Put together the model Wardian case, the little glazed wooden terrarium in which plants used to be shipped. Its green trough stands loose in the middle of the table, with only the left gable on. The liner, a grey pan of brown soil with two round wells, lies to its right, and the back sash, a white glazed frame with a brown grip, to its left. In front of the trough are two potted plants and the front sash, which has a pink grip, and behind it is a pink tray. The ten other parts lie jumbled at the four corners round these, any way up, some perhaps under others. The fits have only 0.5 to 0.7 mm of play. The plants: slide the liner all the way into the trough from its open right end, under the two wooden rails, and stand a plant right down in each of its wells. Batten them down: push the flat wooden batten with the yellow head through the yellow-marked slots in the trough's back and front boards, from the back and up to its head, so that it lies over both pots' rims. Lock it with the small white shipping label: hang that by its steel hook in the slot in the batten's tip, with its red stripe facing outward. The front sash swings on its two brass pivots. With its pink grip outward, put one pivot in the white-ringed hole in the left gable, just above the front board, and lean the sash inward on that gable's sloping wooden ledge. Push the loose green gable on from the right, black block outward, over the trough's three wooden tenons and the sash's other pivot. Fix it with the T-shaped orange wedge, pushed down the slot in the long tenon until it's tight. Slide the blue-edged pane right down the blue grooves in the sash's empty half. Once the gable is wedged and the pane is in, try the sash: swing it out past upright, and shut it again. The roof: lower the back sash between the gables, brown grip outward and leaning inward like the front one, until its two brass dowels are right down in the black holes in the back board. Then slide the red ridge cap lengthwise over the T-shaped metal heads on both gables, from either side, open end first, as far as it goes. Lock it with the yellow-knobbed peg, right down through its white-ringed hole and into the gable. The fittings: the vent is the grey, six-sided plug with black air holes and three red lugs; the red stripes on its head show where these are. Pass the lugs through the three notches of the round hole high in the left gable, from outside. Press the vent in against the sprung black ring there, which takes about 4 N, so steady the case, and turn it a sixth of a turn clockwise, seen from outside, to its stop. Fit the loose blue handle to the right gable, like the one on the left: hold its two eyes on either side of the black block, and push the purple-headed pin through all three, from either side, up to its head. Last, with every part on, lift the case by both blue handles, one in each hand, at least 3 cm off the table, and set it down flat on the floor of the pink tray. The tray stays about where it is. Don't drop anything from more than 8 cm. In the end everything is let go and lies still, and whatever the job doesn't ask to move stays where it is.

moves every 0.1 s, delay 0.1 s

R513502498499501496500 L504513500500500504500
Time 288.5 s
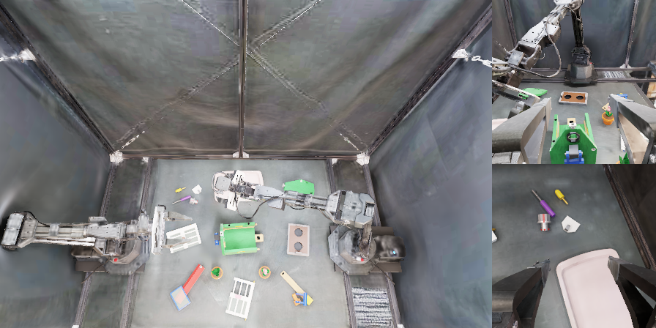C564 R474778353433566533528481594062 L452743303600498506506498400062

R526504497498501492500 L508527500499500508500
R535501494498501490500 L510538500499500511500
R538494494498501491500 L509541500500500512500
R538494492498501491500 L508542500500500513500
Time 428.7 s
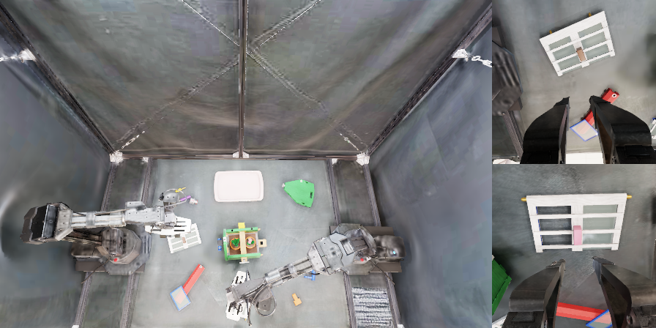C564 R495798254497600498473497404028 L435772304499600500600501499021

R502507499
R502505500
R502505500
R503505500
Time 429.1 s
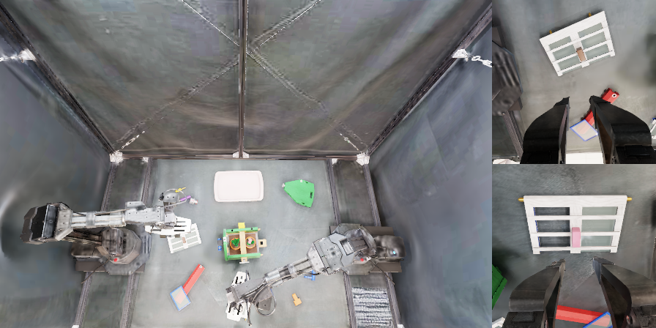C564 R495799253497600497474497403028 L435772304499600500600501499021

R503503500
hold
hold
hold
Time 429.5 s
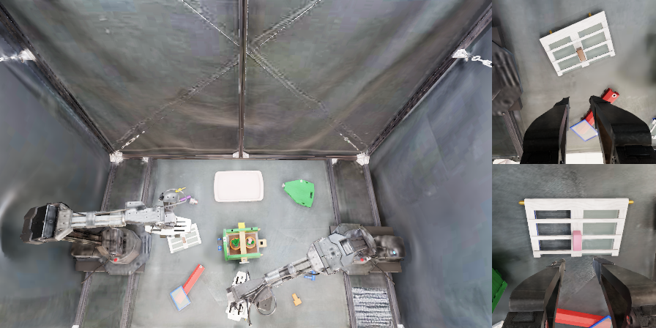C564 R495800254498600497474497403028 L435772304499600500600501499021

hold
R500507500
R500512500
R501516500
R500515499
R500514499
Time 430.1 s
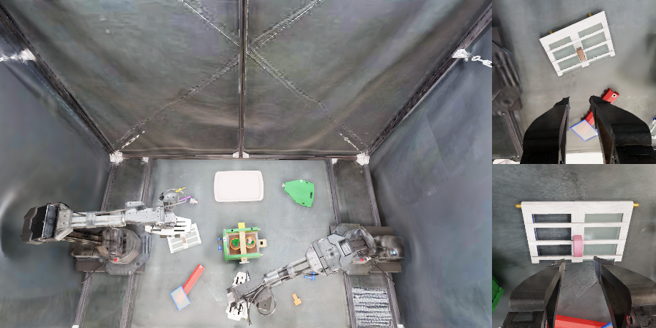C564 R495804253498600497474497403028 L435772304499600500600501499021

R500511500
R500507500
R500506500
R500507501
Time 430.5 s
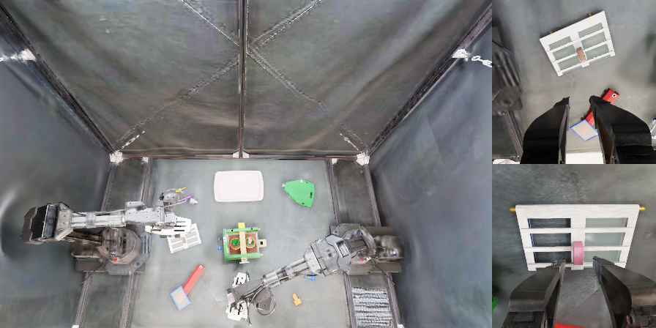C564 R495807253498600497474497403028 L435772304499600500600501499021

R500508500
R500508501
R501505501
R500502501
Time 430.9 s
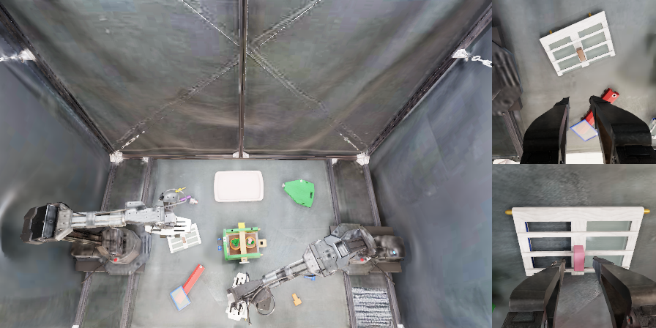C564 R495810253498600497474497403028 L435772304499600500600501499021

hold
hold
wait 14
R500500500501500500472
R500500500501500500472
